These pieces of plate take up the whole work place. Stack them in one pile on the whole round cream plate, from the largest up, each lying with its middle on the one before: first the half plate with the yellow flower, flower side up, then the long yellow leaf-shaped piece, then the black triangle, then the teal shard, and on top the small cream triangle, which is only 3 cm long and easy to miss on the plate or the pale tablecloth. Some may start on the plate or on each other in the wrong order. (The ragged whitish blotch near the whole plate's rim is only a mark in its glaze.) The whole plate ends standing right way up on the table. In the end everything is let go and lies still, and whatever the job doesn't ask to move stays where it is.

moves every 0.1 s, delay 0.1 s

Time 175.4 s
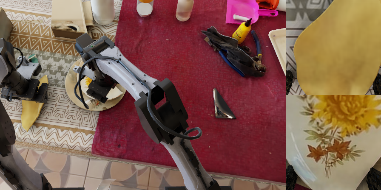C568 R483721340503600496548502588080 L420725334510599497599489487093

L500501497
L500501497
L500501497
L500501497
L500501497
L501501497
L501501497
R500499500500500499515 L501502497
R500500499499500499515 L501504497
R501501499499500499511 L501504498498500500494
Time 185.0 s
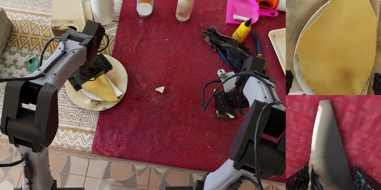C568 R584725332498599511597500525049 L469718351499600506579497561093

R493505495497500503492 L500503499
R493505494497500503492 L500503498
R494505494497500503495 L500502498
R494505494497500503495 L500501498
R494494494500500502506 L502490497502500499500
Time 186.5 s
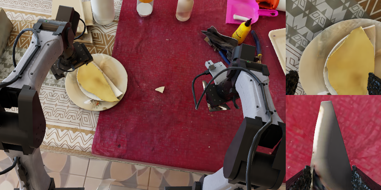C568 R568711333493599511592502539047 L452706356500599510584494553078

R469477505505500498500 L474495507497511501492
R467477506506501498500 L473494508497511501492
R461477508506500498500 L466492513498511501492
R469477508507500498500 L472492509499509501492
R472476510507501498500 L472493508498510501492
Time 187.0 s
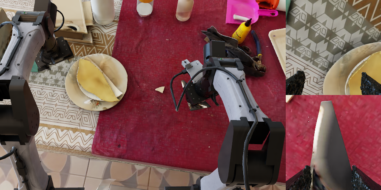C568 R551711334491599509588504547047 L438708360500600508589497546063

R470477512507501497500 L472493509498511500495
R464477515508500497500 L466493513498511500500
R469481512507500498500 L471494508498509500500
R471485511505501498500 L473497506497510500500
R469487512505502498500 L475500506497511500500
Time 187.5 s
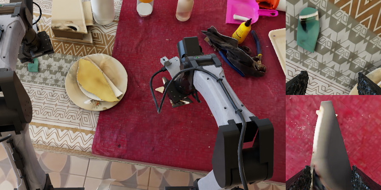C568 R539709335490599512586503551047 L426708365499600506592498539059

R463486515506501498500 L471503510497512500500
R468485513506500498500 L475503506497510500500
R469485514506501498500 L483508502497509500500
R468484515507501498500 L492512500497510500500
R463485516507500498500 L495516502498510500500
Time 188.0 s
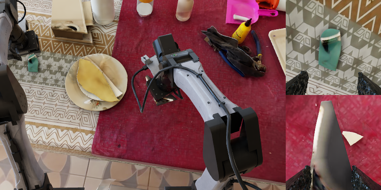C568 R523709338490599512583502555047 L415713367500600503596499529059

R469485512506500499500 L495514503499508500500
R469485512506501499500 L495512504500505500500
R468485513506501499500 L497510504501503501500
R461484514506500498500 L500512503
R468485510505500498500 L501511502
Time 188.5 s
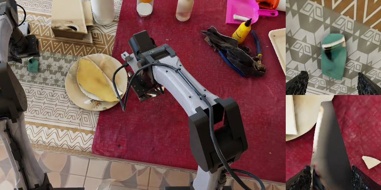C568 R508709341488598513580501561047 L414719368500600501597500523059

R469485509505500498500 L501506503
R470485509505500498500 L501501504
R464485511505499498500 L501501503
R470485508505500498500 L502501502
R469486507504500498500 L502501501
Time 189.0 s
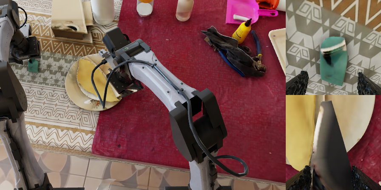C568 R492709344487598514575501566047 L414720368500600502597500523059

R469486508504500498500 L502501501
R463486510505499498500 L502501500
R470486506505499498500
R475489504504499498500
R481491505504500498500
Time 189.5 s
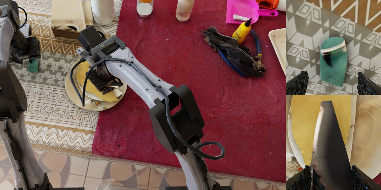C568 R479710346486598514572500570047 L414720368500600502597500522059

R482492507504501498500
R483492506504501498500
R485490504504500498500
R490488503505501498500
R496489502505502498500
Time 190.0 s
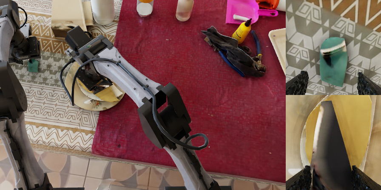C568 R471713347486598514569500572047 L414721368500600502597500522059

R500491503505502499500
R501494503504502499500
R501497503504503499500
R501499503504502499500
R500499504505502499500
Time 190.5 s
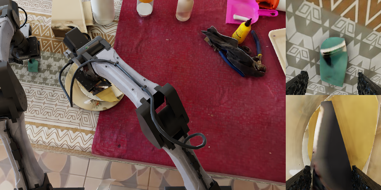C568 R471714346487598513569499572047 L414721368500600502597500522059

R499495505505502500500
R498492506506502500500
R498491506506502500500
R499491506505502500500
R499491505505502500500
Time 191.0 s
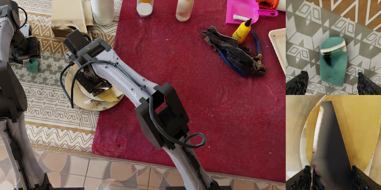C568 R471715346488598513569499572047 L414721368500600502597500522059

R499491505505502500500
R498491503504502500500
R498491502503501500500
R499491501
R499491502
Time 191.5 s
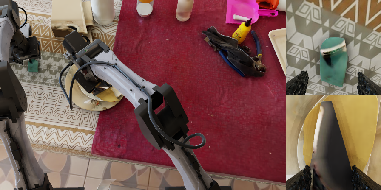C568 R471715347489598516570496571047 L414721368500600502597500522059

R500492502
R499492502
R499492501
R499492501
R499492501
R499493501
R499493501
R499494501
R499497501
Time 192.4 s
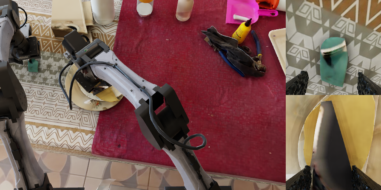C568 R471714347489598518570495571047 L413721368500600502597500522058

R500499500
hold
R501501499
R501501499
hold
R502505502498501500500 L500505502499501500500
R504508504 L501511503498502500500
R503511503497502500500 L501515503
R503516501497501499500 L500512505499501500500
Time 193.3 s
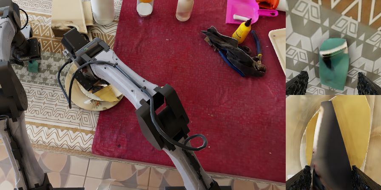C568 R470713348488597519570495571047 L414725367500600498598500522058

R503517501496501498500 L500505506500501500500
R504518501496501498500 L500503507
R504518501496501498500 L500504506
R505521500496501498500 L501505504
R505521499496501498500 L501505504
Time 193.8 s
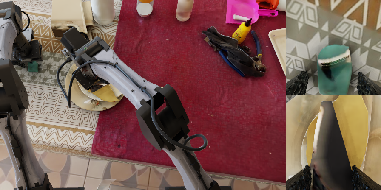C568 R470712348487597520570495571047 L413726368500600498598500522058

R505521499495501497500 L501505504
R506522498495501497534 L501505504500501499495
R506521499495501497534 L501505504500501499495
R504519498496501498519 L501505503500501499492
R502515497497500498500 L501504501499500499492
R500509497 L501504500499500499492
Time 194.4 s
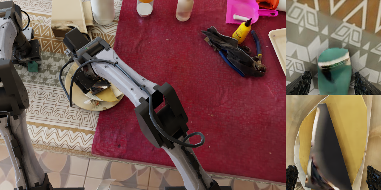C568 R471715349489598518571495570080 L413726369500600499598500521050

R500505497 L502504499499500499492
R500503497 L502504498499500499492
R500503497 L502504498498500499492
R500503497 L502504497498500499492
R500502498 L502504497498500499492
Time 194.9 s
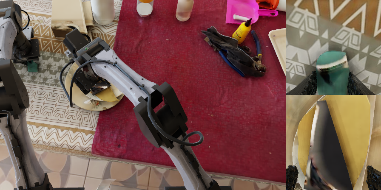C568 R471717348489598516571496570080 L413726370500600499598500521035

L502504496498500499492
L502504496498500499495
L502504496498500499495
R500490500501500502500 L502494496500500500506
R500480500503500503500 L502483497502500500500
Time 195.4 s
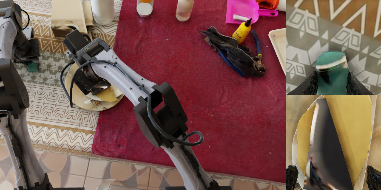C568 R471717348490598516571496570080 L413726370500600499598500521035

R504468500503496502500 L503469496503499500500
R507455501504493502500 L503455496504498500500
R520452501504488502495 L512444493505496500500
R532450502505484502495 L520432490506494500500
R541452503505483502492 L526423492508492500500
